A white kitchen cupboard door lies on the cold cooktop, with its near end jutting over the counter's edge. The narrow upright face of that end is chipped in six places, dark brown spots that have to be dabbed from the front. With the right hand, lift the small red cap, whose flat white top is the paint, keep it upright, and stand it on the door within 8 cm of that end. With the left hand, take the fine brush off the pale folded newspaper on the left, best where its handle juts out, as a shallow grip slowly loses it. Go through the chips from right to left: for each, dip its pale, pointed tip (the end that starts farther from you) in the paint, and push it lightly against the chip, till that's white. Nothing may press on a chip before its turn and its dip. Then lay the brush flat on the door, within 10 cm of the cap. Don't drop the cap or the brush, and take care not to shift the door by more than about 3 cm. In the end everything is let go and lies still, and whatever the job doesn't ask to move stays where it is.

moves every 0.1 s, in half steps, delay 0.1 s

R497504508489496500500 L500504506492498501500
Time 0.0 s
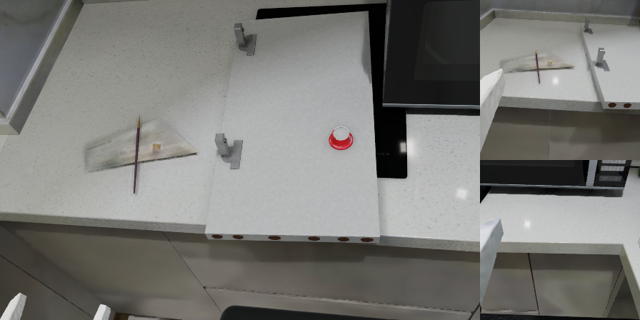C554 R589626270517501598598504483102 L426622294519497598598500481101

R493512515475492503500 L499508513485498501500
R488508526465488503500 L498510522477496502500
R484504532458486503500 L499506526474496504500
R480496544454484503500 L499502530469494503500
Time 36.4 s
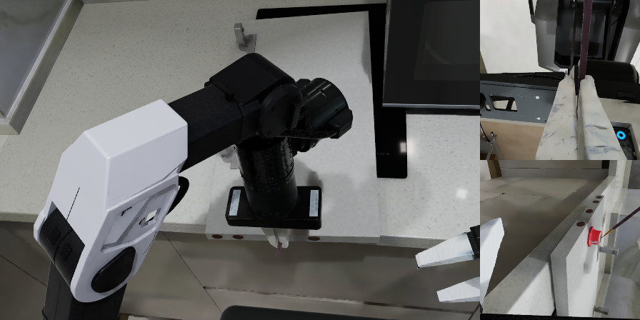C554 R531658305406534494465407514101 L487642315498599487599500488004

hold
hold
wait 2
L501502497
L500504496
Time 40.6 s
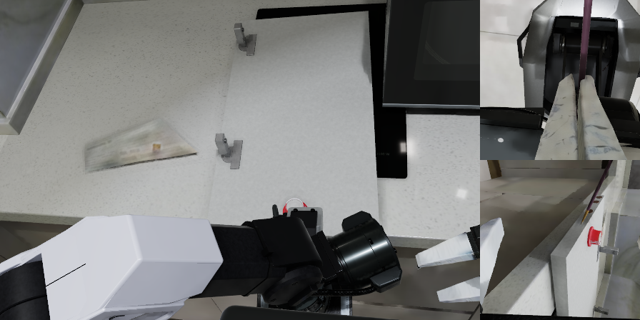C554 R531658305406534494465407514101 L493659299502598519599500489004

L485418499475502501497
L486404548470496499497
L485414572468496499497
L484448577475494503497
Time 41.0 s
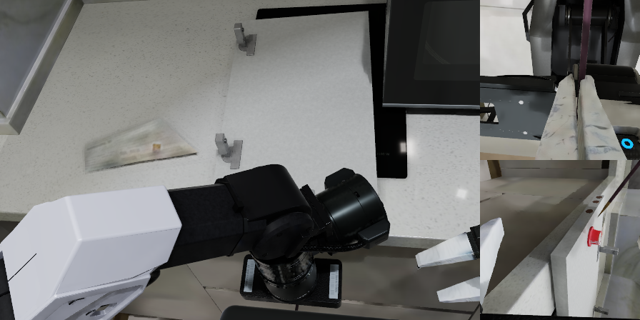C554 R531658305406534494465407514101 L490646300500600501599500485004

L488476564485494501497
L492490546490496502497
L494492534490496502497
L495492527492498501497
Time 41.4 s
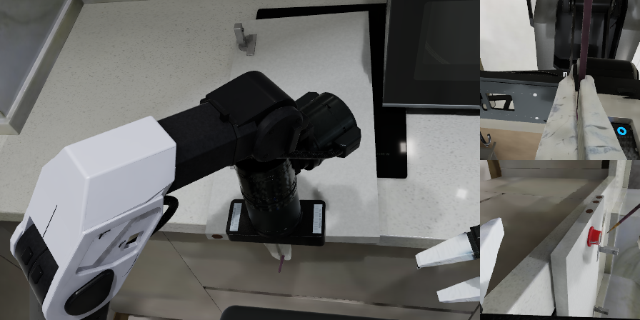C554 R531658305406534494465407514101 L487640311499599490599500488004

L496494523494498500497
L499496513
L500506504
L502512499
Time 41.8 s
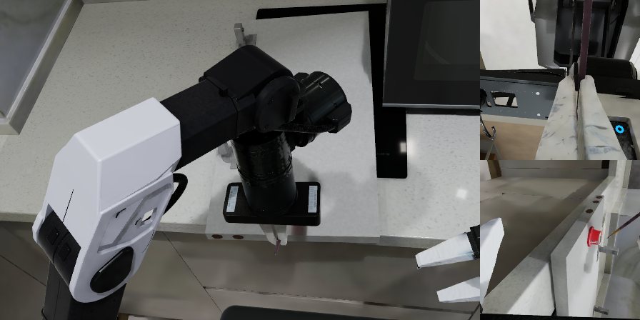C554 R531658305406534494465407514101 L487640315499599487599500489004

L501516497
L500516496
L499516496
L499508496
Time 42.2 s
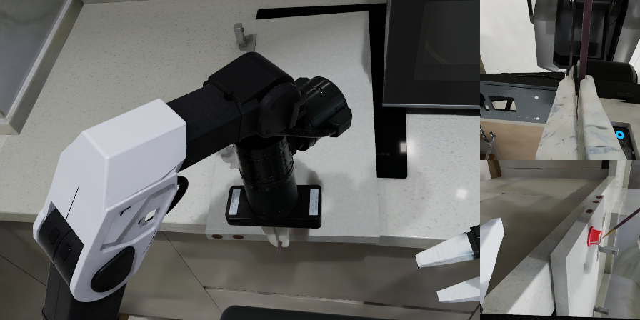C554 R531658305406534494465407514101 L487642316499599487599500489004

L499502496
hold
hold
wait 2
L500502496
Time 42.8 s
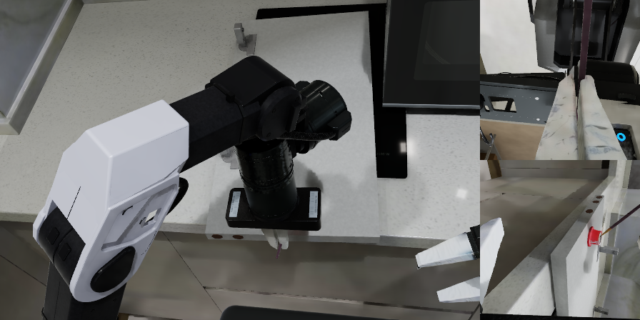C554 R531658305406534494465407514101 L487643315499599486599500489004

L500506496
L500506496
L501502497
L501484497
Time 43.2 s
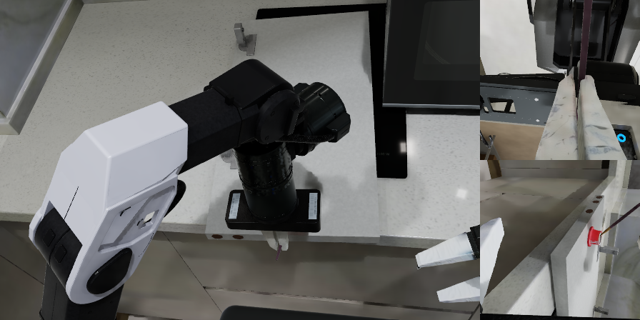C554 R531658305406534494465407514101 L487644315499599487599499489004

L501466497
L492480473508502499497
L483504449518502497497
L472516433517502500497
